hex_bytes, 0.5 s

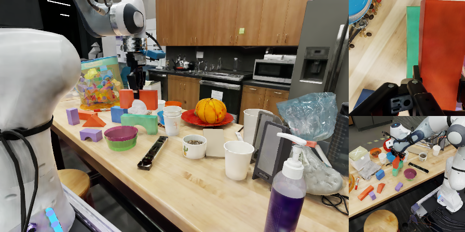R -146 179 783, 0 100 -2, -20 -2 -98, 35. Camera 345, 0 32 95, 100 1 0

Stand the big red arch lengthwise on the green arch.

7D87D58A2800800800FFF
